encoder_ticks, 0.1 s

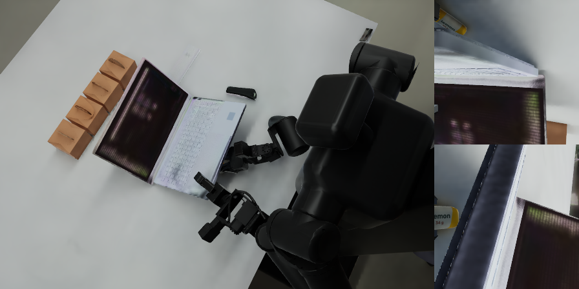R joints 11 -17 48 -102 -6 11 -15, 309 75 21, 74 53 -41, 58 -81 0, 24. L joints 46 22 -11 -142 107 -13 30, 294 159 132, 79 -28 -54, 58 8 81, 63. Camera 135 360 1325, 14 -26 -95, -87 -48 0
2174,1850,2595,889,1976,2177,1878,24,2572,2296,1923,433,3266,1902,2385,63

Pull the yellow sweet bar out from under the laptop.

2189,1832,2594,863,1976,2178,1872,0,2572,2296,1923,433,3266,1902,2385,62
